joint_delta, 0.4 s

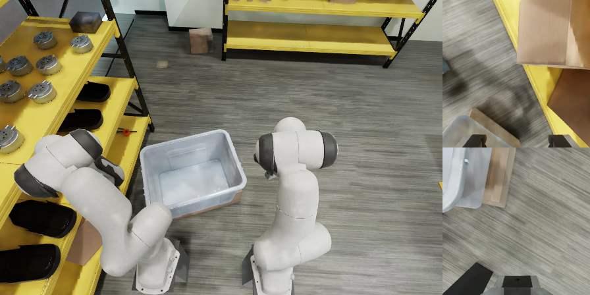R joints 18 25 -20 -146 38 166 -23, 422 -320 434, 0 0 -100, 51 -86 0, 0. L joints 54 30 -4 -140 -152 177 96, 201 541 395, 19 15 -97, 44 87 22, 47. Camera -164 -13 1559, 55 1 -84, 5 -100 2

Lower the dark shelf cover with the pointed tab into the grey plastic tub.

R500500500500500500500501 L157531699578512601526494
